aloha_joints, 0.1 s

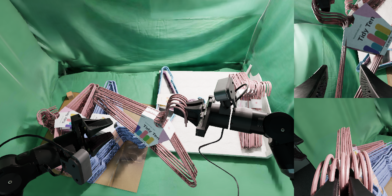R joints 16 74 -86 68 60 -41, 253 -42 464, 31 93 -19, 83 -36 -43, 9. L joints -19 55 -86 -35 65 110, 194 145 462, 55 -76 -35, -40 12 -91, 40. Camera 2 3 910, 54 8 -84, 3 -100 -8
[-0.330, 0.962, -1.495, -0.618, 1.136, 1.915, 0.40, 0.280, 1.297, -1.499, 1.195, 1.055, -0.724, 0.09]

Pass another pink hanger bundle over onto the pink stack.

[-0.347, 0.985, -1.507, -0.617, 1.167, 1.940, 0.40, 0.304, 1.269, -1.500, 1.267, 1.070, -0.729, 0.00]
